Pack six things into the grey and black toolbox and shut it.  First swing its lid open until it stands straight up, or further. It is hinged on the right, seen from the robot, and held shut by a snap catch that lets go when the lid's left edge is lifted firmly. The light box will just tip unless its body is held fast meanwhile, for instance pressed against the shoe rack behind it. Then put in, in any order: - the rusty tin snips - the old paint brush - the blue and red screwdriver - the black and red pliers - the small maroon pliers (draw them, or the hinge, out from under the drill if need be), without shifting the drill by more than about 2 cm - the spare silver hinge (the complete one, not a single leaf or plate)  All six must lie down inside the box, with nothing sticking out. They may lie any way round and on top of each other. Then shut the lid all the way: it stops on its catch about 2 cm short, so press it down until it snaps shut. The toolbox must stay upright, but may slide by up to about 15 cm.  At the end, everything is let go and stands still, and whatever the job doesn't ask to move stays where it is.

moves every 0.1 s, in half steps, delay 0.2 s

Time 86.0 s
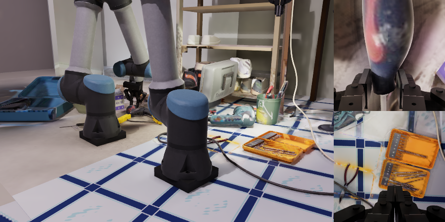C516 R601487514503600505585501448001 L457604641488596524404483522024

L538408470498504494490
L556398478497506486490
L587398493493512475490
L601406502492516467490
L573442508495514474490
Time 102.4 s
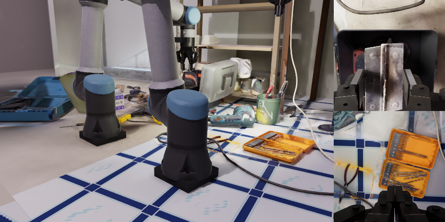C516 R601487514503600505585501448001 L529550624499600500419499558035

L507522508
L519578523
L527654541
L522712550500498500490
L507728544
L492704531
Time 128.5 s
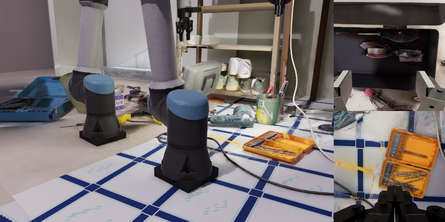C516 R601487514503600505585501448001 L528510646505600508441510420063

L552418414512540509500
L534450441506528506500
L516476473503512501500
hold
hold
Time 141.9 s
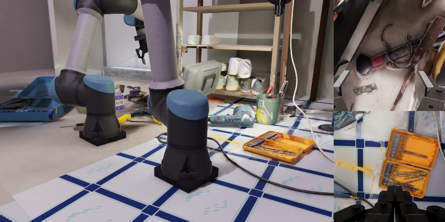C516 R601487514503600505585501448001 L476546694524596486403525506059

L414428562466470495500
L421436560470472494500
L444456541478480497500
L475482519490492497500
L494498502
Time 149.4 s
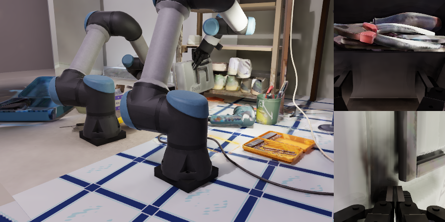C516 R538548632456584531568554450001 L498593678570550449442500419059

R478492516
R479490518499500498499
R479492518
R479492518
R477494519499500498499
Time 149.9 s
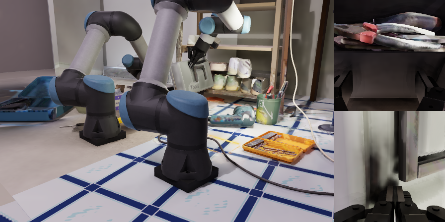C516 R534546635457585530569552450001 L498593678570550449442500419059

R481494517
R480496516499500496499
R479496518
R478496516
R479498518499500498499
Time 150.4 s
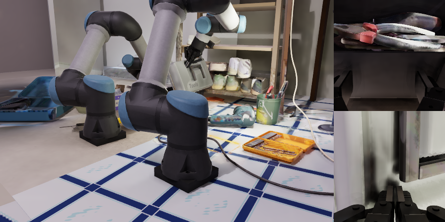C516 R529546638458586529570551449001 L498593678570550449442500419059

R477500519
R479500518
R480500516499500496499
R479502518
R481502517
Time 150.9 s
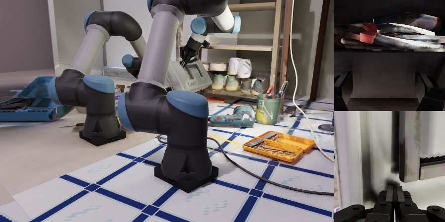C516 R524546642459587529570550449001 L498593678570550449442500419059

R481504517
R478504516499500498499
R480504516
R480504516499500496499
R481506517
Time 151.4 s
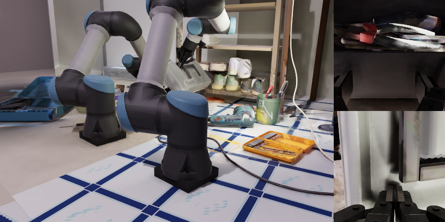C516 R519547645461588528571548448001 L498593678570550449442500419059

R481506517
R481508517499500498499
R481510517
R482508515
R484508514499500498499
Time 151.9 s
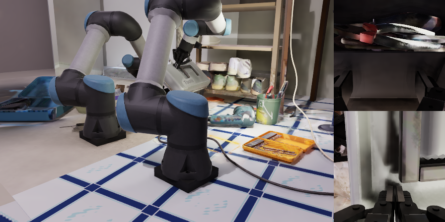C516 R515549648462588527572547448001 L498593678570550449442500419059

R482510515
R483510517499500496499
R482512515
R483514517499500496499
R484512514
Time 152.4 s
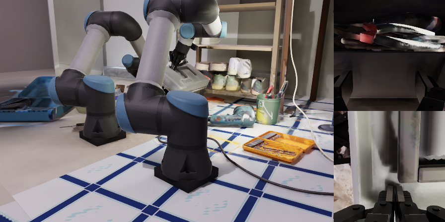C516 R511552651463589526572545448001 L498593678570550449442500419059

R484512514
R484514514499500498499
R486514514
R486514514497500497499
R484516514
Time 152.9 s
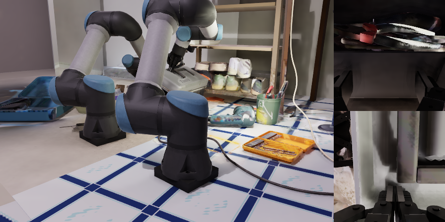C516 R507556654464590525573544447001 L498593678570550449442500419059

R486514514
R488516513
R486518514499500496499
R488516513
R487518511
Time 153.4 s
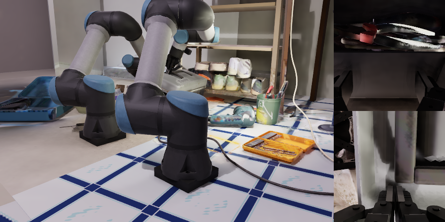C516 R504560656465591524573542446001 L498593678570550449442500419059

R489518510
R487518511
R489518510
R489520510
R491520510
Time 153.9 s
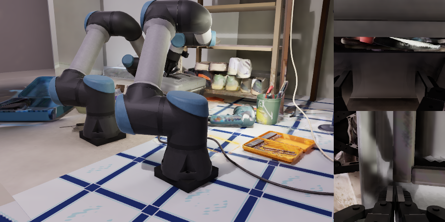C516 R501564658466591523574541446001 L498593678570550449442500419059

R494516508
R496512506
R496510506
R498506505
R499504503
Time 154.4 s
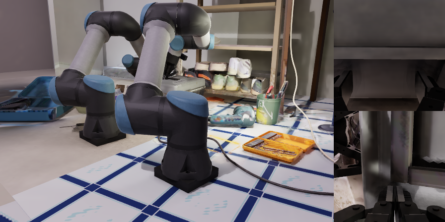C516 R499568660466591523574541446001 L498593678570550449442500419059

R502492499
R505480496
R518444479
R528410465
R536386451
R535386449
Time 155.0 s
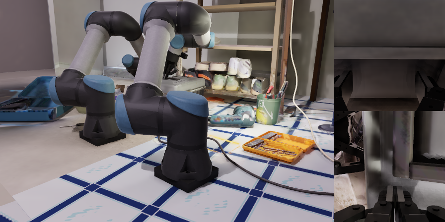C516 R500563658466591523574541446001 L498593678570550449442500419059

R524424466
R512460485
R502492499
R503492501
R503492501
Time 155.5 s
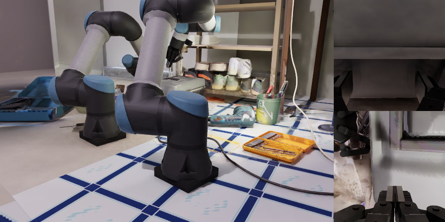C516 R505547651466591523574541446001 L498593678570550449442500419059

R503492501
R502496499
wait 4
L481470511500500500527
L462440520500500500527
L449414524502500499526
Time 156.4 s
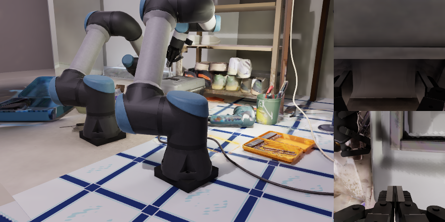C516 R505547651467591523574541446001 L497593678570550449442499419059

L452410519502500499515
L453406517
L453404517
L450402516
L450404516
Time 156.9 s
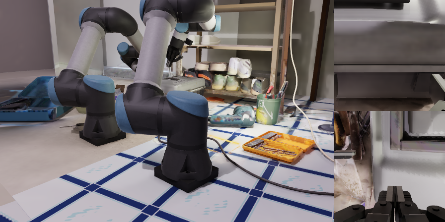C516 R505546651467591523574541446001 L488575682570550449441499419085

L466438512
L484472508
L497496503
L497498503
L497498503
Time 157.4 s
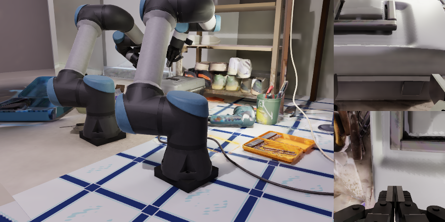C516 R505546651467591523574541446001 L481561684570550449441500419085

L498498501
hold
R517472477499500498540
R534444452499500498540
R546424433500500500540
R545426431500500500540
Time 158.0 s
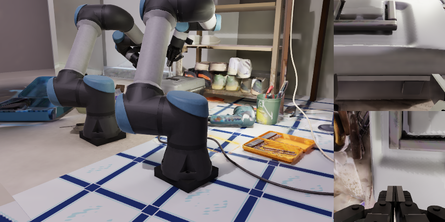C516 R507544649467592523574540446008 L481561684570550450442500419085

R544428431500500500540
R544428431498500501540
R544428431498500501536
R544428431498500501525
R527458456500500500513
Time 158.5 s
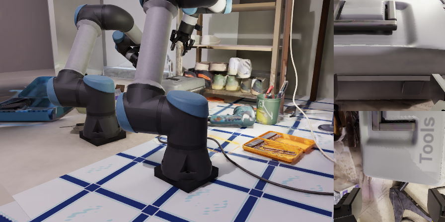C516 R517526634467592523574540446066 L481561684570550450442500419085

R512486481
R499506498
R497506499
R497506499
R498504501
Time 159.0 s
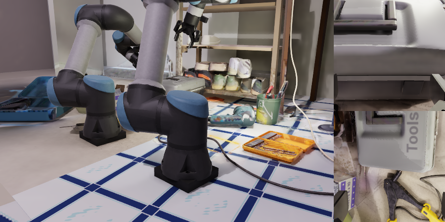C516 R522518627467592524574540446085 L481561684570550449442500419085

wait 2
L500500500500500500460
L500500500500500500460
L500498500500500500460
L500498500500500500470
L500500500500500500484
hold
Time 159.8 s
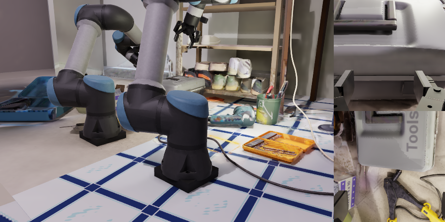C516 R522519627467592523574540446085 L481561684570550449442500419050

hold
hold
L502510506501502504500
L509536518504504518500
L517572543513506536500
L527604571521504552500
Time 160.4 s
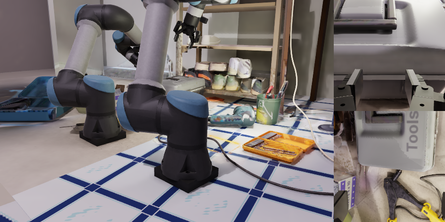C516 R522519627467592523574540446085 L481562685569552449441500419041

L535620600530500561500
L543618623536490566500
L550602635543482561500
L551580632543476550500
L546556611538476535500
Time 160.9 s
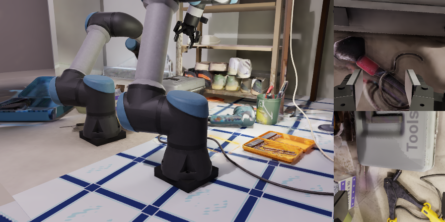C516 R522519627467592523574540446085 L487584704540584464445491417041

L534534573526482520500
L518516534512492509500
L509506507
L506506500
L506506498
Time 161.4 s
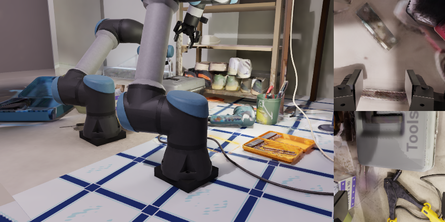C516 R522519627467592523574540446085 L494593723523597489458500409041

L504506499
L504506499
L504504501
hold
hold
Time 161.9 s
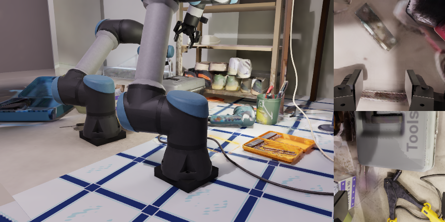C516 R522519627467592523574540446085 L494593723523597489458500409041

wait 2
L500526500
L500574500
L499594498
L499564498
L499522498
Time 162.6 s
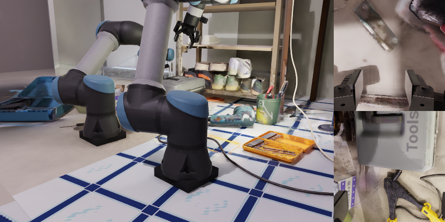C516 R522519627467592523574540446085 L494600723523597489457500410041

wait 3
L491502503
L479502507
L471500513
L469500513
L469498515
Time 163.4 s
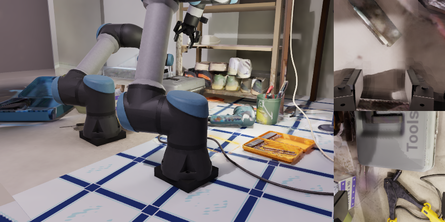C516 R522519627467592523574540446085 L493606723523597488457500410041

L469498515
L479498512
L487498507
L502486499
L509472495
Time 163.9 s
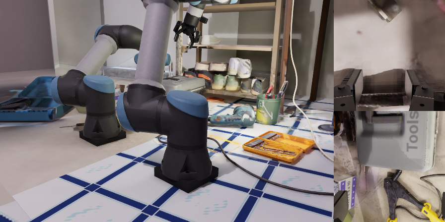C516 R522519627467592523574540446085 L487606726523597488457499410041

L497438484
L480412473
L467392467
L465390466
L463388467
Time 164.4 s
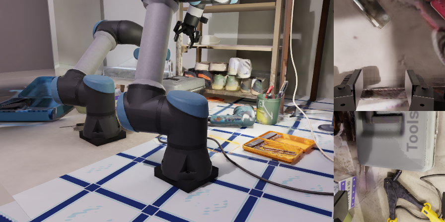C516 R522519627467592523574540446085 L486596723523597488457499410041

L461390467
L461390467
L461390467
L475428477
L486466490
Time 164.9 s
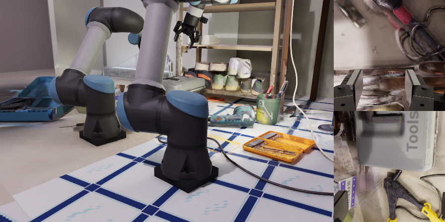C516 R522519627467592523574540446085 L479572715523596488457499410041

L495496498
L497496499
L497496499
L497494499
L497496499
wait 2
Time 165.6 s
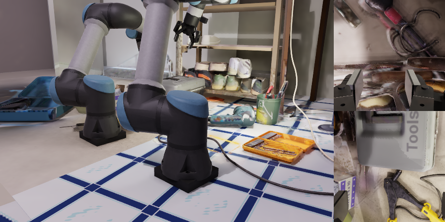C516 R522519627467592523574540446085 L476566713523597488457500410041

hold
L494486496500500500540
L490472491500500500540
L487462488500500500540
L487462488500500500533
L485464486500500500521
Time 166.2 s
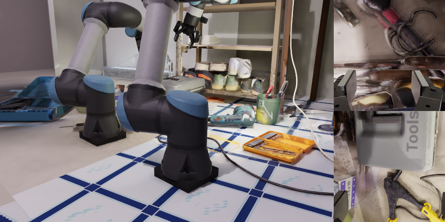C516 R522519627467592523574540446085 L475563712523597489457500410058

L485462486500500500510
L491476493
L497488497
hold
hold
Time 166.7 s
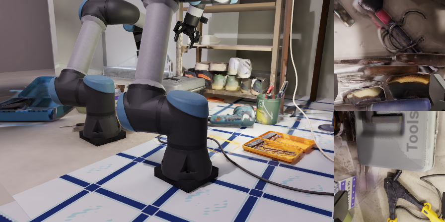C516 R522519627467592523574540446085 L472556710523597488457499410085

hold
hold
hold
hold
hold
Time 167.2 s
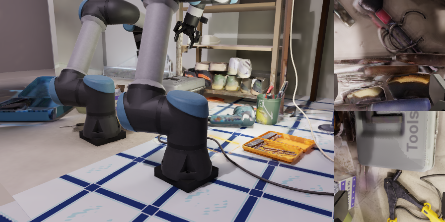C516 R522519627467592523574540446085 L472555710523597488457499410085

hold
hold
hold
hold
hold
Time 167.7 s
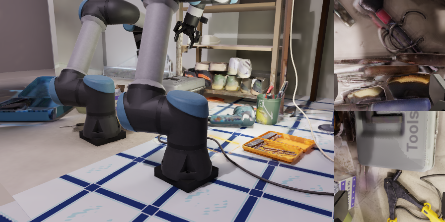C516 R522519627467592523574540446085 L472555710523597489457500410085

hold
hold
hold
hold
hold
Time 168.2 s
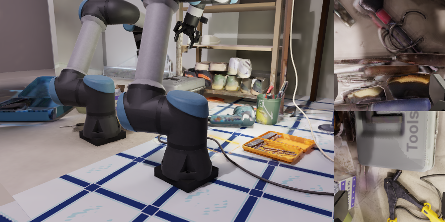C516 R522519627467592523574540446085 L472555710523597489457500410085

done
